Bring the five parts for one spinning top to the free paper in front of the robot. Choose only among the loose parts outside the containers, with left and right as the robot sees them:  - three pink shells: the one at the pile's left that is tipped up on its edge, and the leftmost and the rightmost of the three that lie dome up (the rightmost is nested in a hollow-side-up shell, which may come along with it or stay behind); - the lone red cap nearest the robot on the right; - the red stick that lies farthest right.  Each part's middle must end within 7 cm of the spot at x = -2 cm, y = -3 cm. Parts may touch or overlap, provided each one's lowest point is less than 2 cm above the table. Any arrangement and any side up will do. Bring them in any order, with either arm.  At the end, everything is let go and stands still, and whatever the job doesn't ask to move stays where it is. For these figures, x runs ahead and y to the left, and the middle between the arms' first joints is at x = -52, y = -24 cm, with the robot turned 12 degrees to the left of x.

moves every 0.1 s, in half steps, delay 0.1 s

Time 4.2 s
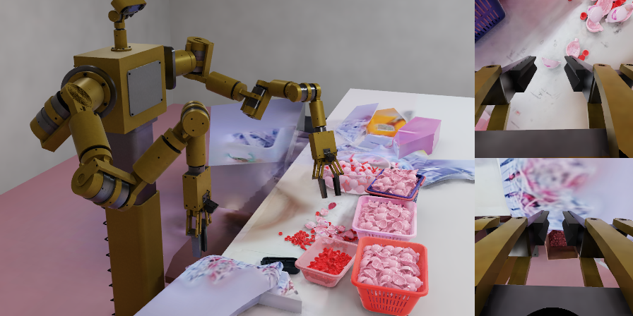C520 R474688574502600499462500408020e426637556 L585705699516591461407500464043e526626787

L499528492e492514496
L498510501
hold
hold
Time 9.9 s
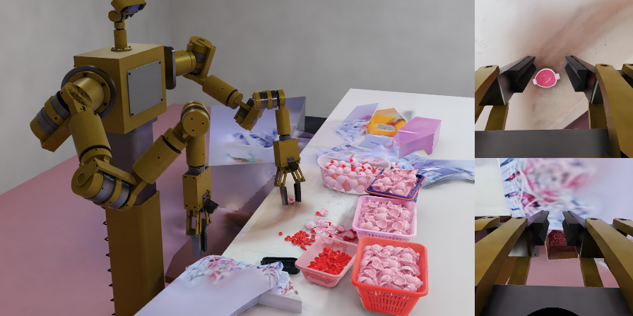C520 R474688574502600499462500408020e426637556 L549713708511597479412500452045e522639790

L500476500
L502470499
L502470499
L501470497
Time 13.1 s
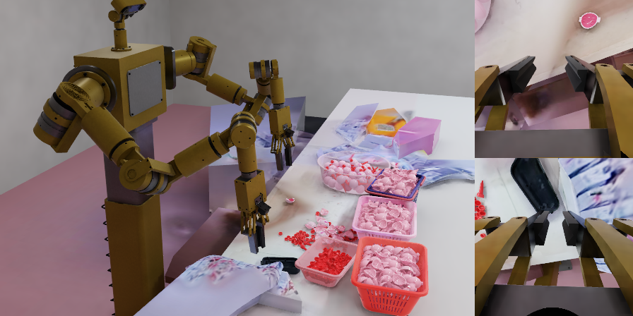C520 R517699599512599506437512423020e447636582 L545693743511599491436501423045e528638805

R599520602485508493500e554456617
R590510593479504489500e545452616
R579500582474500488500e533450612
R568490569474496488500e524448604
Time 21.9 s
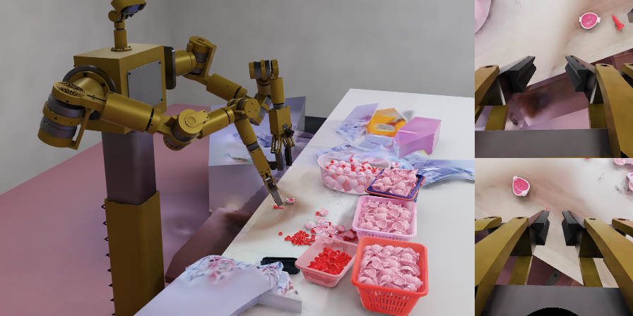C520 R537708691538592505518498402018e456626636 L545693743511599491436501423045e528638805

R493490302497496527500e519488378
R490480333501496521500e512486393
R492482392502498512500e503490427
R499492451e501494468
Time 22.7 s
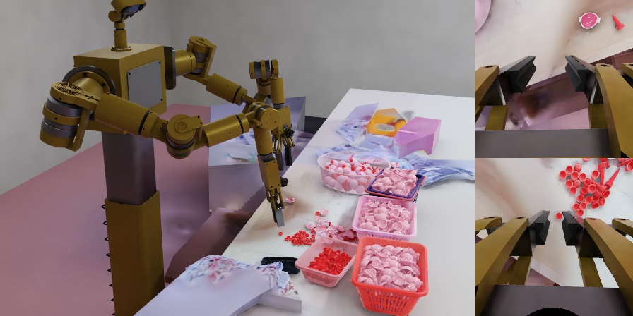C520 R534706652520598504524499403018e459624612 L545693743511599491436501423045e528638805

hold
R503514497e497508497
R509540490501500497500e492522490
R507546489e491528486
R498528490e495516491
R499508496
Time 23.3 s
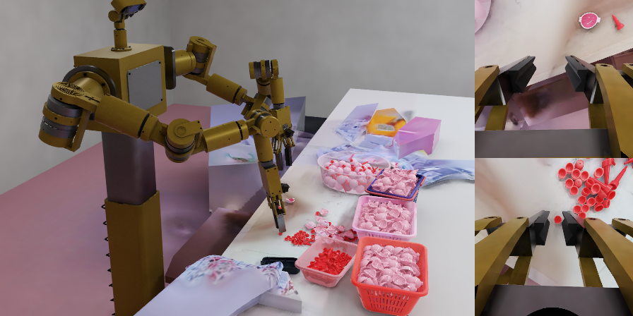C520 R535711652521598505524500403018e459626612 L545693743511599491436501423045e528638805

hold
hold
hold
R500504500
R500508500
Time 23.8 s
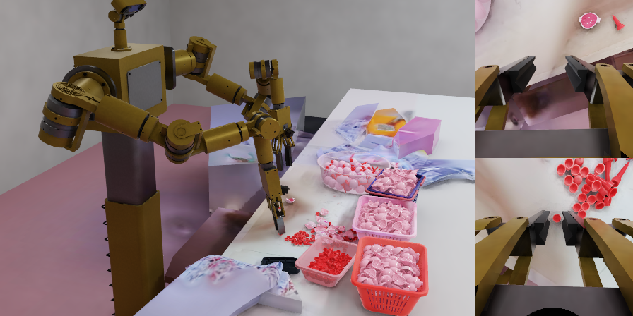C520 R535712651521598505524500403018e458627611 L545693743511599491436501423045e528638805

R500508500
R500508500
R500506500
R500506500
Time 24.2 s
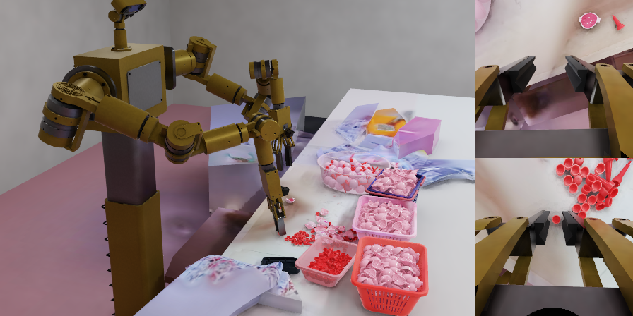C520 R535713651521598505524500403018e458627611 L545693743511599491436501423045e528638805

R500504500500500500494
R498500501500500500494
R500500500500500500491
R500500500500500500493
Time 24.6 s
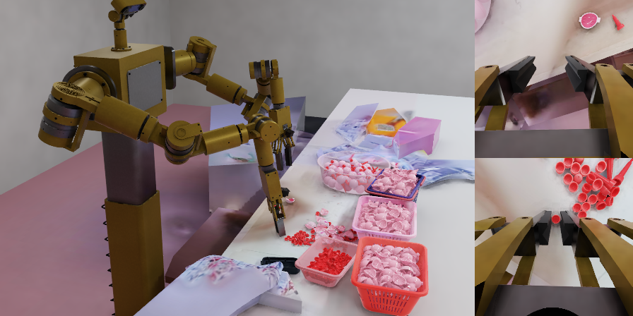C520 R535714651521598505524500403011e458627611 L545693743511599491436501423045e528638805

R500500500500500500495
hold
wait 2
R500488500500500500504
R498476501
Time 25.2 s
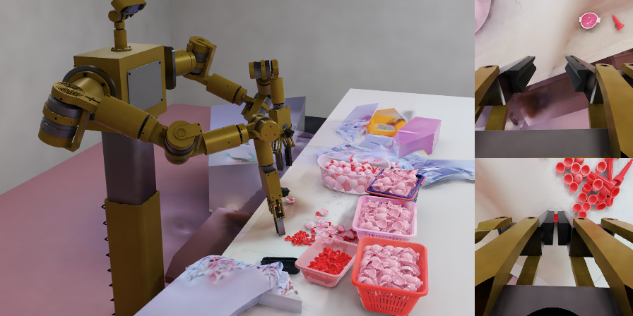C520 R535714651521598505524500403005e458627611 L545693743511599491436501423045e528638805

R500472500
R502470499
R502478499
R502490499
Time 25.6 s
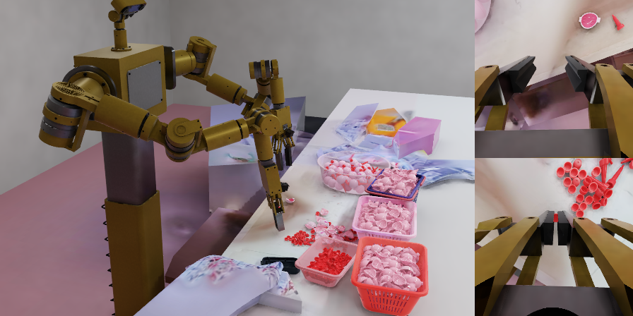C520 R535709651521598505524500403005e459625611 L545693743511599491436501423045e528638805

hold
hold
hold
R505500524499504498500e501498519
R515506582500510494500e503492567
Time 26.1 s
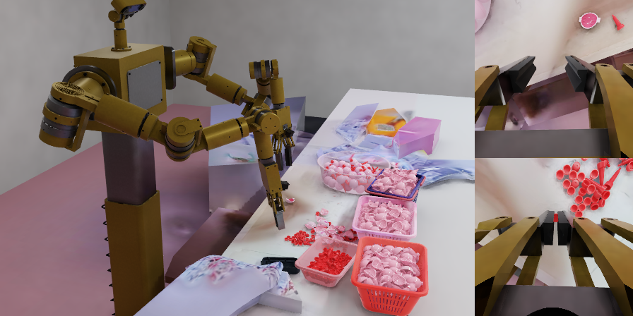C520 R535708651521598504523499403004e459625613 L545693743511599491436501423045e528638805

R516510646503514490500e498486616
R503506687504514488500e489480643
R487500679502510489500e480476635
R481496627501504491500e481482592
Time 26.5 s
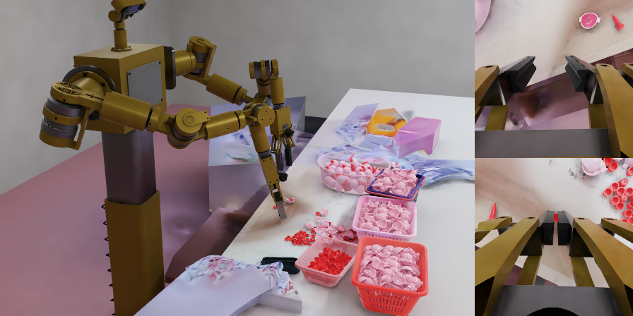C520 R538710678529596502511499401004e458622632 L545693743511599491436501423045e528638805

R485496563e489492538
R495498515
hold
hold
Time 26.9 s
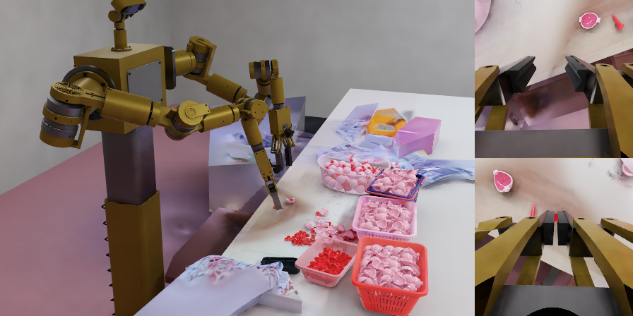C520 R536709691532595502510499401004e456620642 L545693743511599491436501423045e528638805

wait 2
R500510500
R500518500
R500518500
R500516500
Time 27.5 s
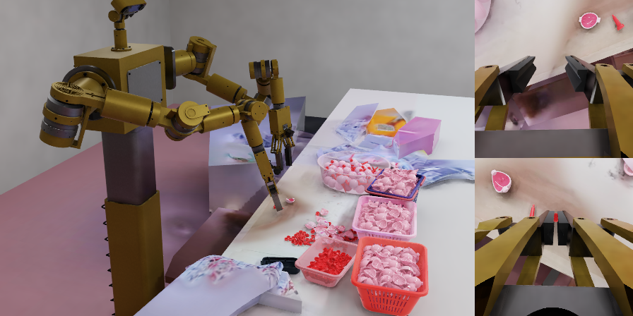C520 R537711691533594502510499400004e456621642 L545693743511599491436501423045e528638805

R500514500
R500506500500500500531
R498502501500500500531
R500500500500500500523
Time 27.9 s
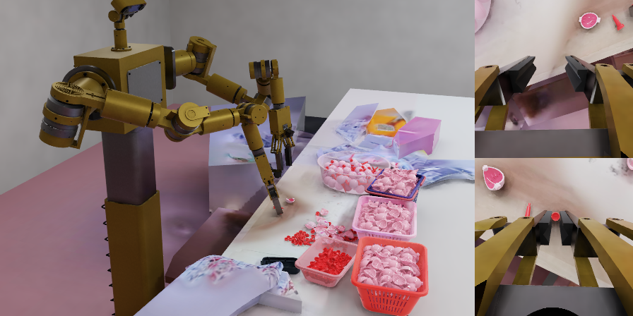C520 R537713690533595502509499400020e456621643 L545693743511599491436501423045e528638805

R500500500500500500506
hold
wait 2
R500488500
R500476500
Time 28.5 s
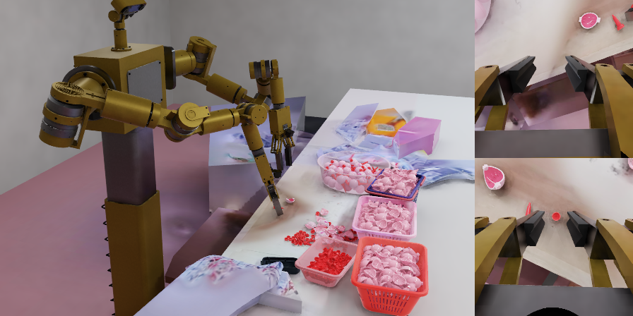C520 R537713690532595502509499400033e456621643 L545693743511599491436501423045e528638805

R500472500
R503470501
R502474499
R502484499
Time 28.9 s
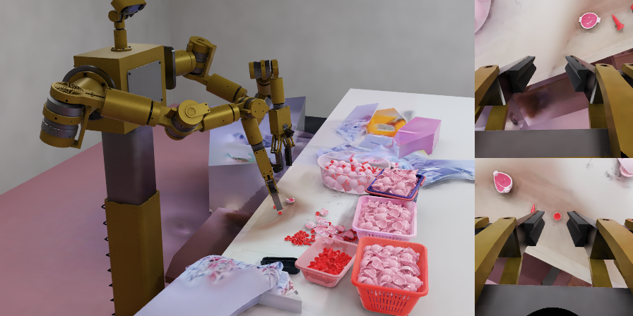C520 R536708690532595502510499400033e456620642 L545693743511599491436501423045e528638805

R502496499
hold
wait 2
R520502486498504494500e500504496
R572506452496514478500e501522480
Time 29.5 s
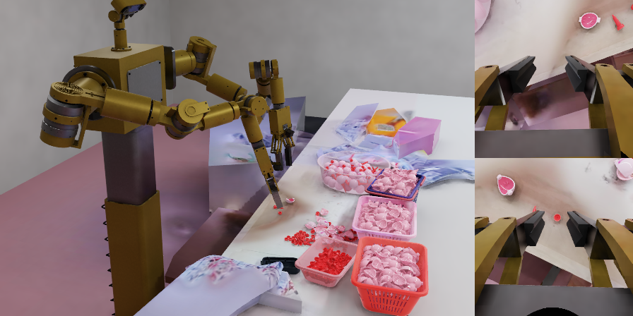C520 R537707690533594502509499400033e456620641 L545693743511599491436501423045e528638805

R621506419496524459500e501544461
R639500402496524448500e498558448
R624490414498518448500e493562445
R593488440500510455500e492552454
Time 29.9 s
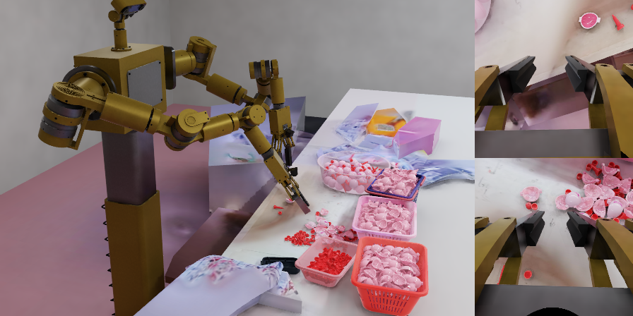C520 R563705675561579493492497400033e456627635 L545693743511599491436501423045e528638805

R550494469500504472500e493534469
R516500486498500490500e497514486
hold
hold
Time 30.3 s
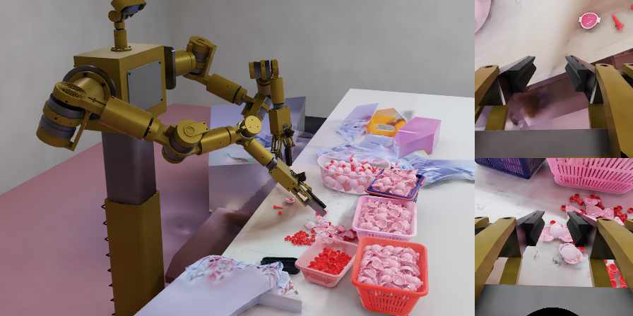C520 R573703668574567491489499401033e455633629 L545693743511599491436501423045e528638805

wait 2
R503510497e499504498
R508528488502500499500e497510497
R509532484e497510497
R502520489e497506499
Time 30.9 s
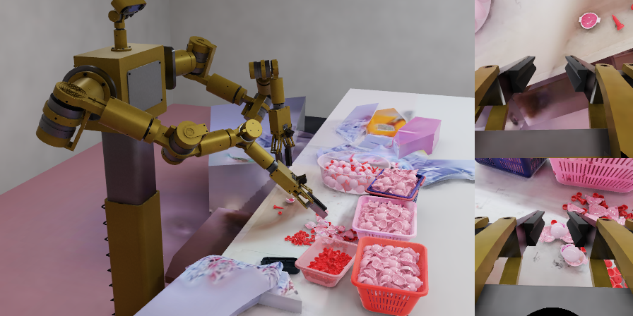C520 R574706668574566492489500401033e454634629 L545693743511599491436501423045e528638805

R499506496
hold
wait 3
R499506503
R500512504
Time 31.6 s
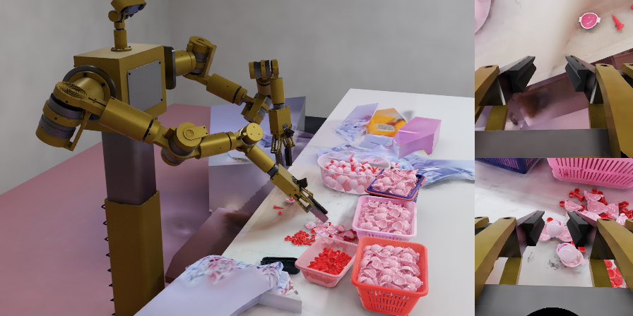C520 R574708667574567492489500401033e454635629 L545693743511599491436501423045e528638805

R500514504
R499512503
R498510501
R498508501
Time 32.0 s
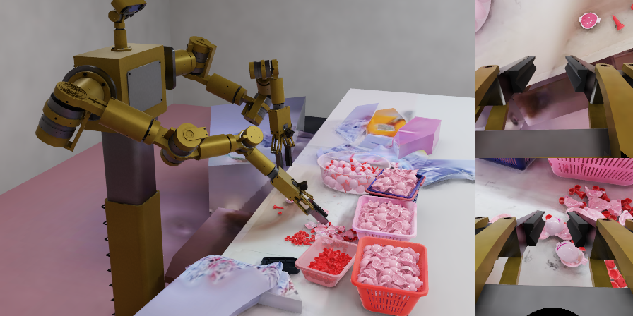C520 R574710666574567491489499401033e454635630 L545693743511599491436501423045e528638805

R501506502
R500504500
R498502501500502500494
R500500500500502500494
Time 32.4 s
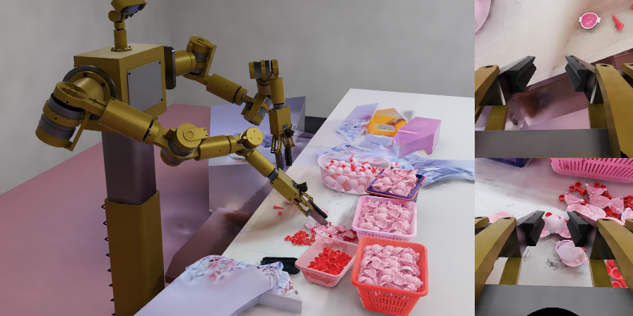C520 R574711666574567491489499401033e454636630 L545693743511599491436501423045e528638805

R501500502500500500489
R500500500500500500489
R500500500500500500494
R500500500500500500494
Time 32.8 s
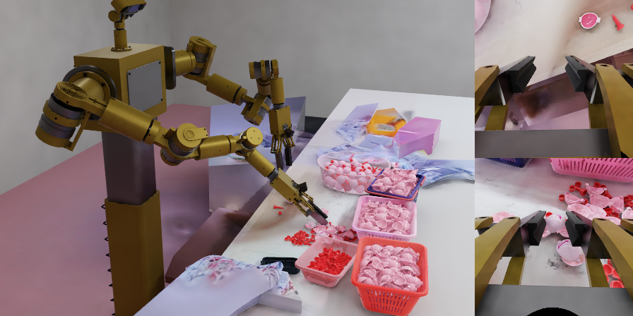C520 R574711667574567491488499401028e454636631 L545693743511599491436501423045e528638805

R500488500500500500494
R500476500500500500504
R500472500500500500504
R502470499500500500504
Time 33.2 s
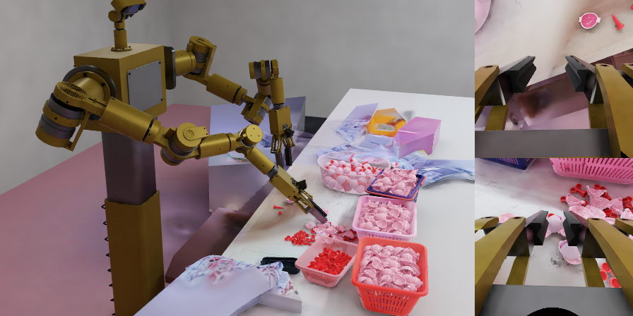C520 R574709667574567491488500401022e454635630 L545693743511599491436501423045e528638805

R502470499
R500500500500500500504
R500500500500500500504
R497498499
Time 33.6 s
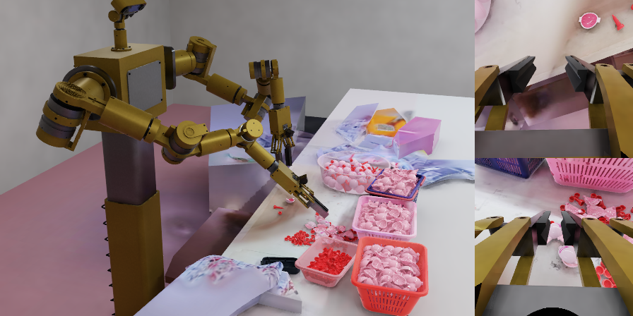C520 R574705667574567491488500401014e455634629 L545693743511599491436501423045e528638805

R500496500500500500504
hold
R500498500500500500504
R500500500500500500504
